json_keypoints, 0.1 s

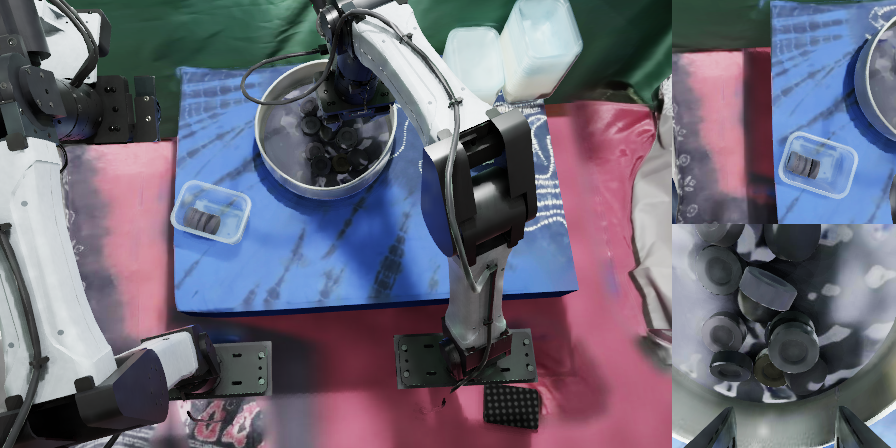R 352 -41 123, -2 9 -100, 19 -98 -10, 46. L 277 239 306, 46 -1 -89, -2 -100 1, 98. Camera -46 -12 869, 30 0 -95, -5 -100 -1
{"right": {"points": [354.6, -51.7, 242.4, 345.7, -8.4, 126.0, 358.0, -72.7, 119.8]}, "left": {"points": [222.0, 240.3, 412.4, 276.5, 179.6, 306.4, 278.4, 297.8, 305.6]}}

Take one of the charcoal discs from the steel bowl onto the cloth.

{"right": {"points": [356.1, -40.7, 220.9, 347.7, -5.9, 101.7, 360.1, -70.7, 100.2]}, "left": {"points": [221.9, 240.3, 412.4, 276.5, 179.6, 306.5, 278.4, 297.7, 305.7]}}
